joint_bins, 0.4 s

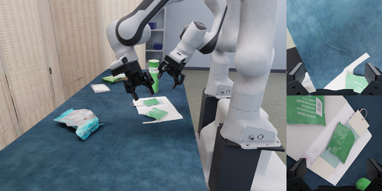R joints 26 -11 21 -157 -45 149 -24, 323 20 146, 43 -16 -89, 80 -38 46, 85. L joints -27 8 21 -130 5 111 -118, 409 232 147, -43 16 -89, 80 -38 -46, 84. Camera 296 1005 469, 14 -92 -38, -99 -15 0

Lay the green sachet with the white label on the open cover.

127 128 129 128 128 128 128 255 128 128 128 128 128 128 128 254
